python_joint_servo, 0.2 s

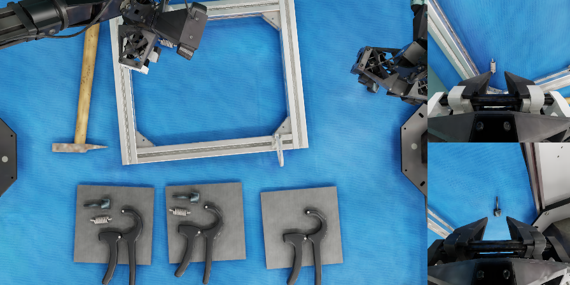R joints -42 -15 60 0 44 72, 127 -326 48, 0 0 -100, -40 -92 0, 44. L joints 35 22 15 -13 48 61, 214 94 31, -8 -17 -98, -95 31 3, 30. Camera 1 -3 836, 2 -1 -100, -2 -100 1
right.servo_j([-0.727, -0.254, 1.051, 0.003, 0.776, 1.251])
right.gripper.move(0.044)
left.servo_j([0.610, 0.391, 0.257, -0.219, 0.837, 1.063])
left.gripper.move(0.030)

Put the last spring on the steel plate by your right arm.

right.servo_j([-0.732, -0.219, 1.068, 0.002, 0.734, 1.248])
left.servo_j([0.609, 0.396, 0.246, -0.224, 0.808, 1.061])
left.gripper.move(0.029)
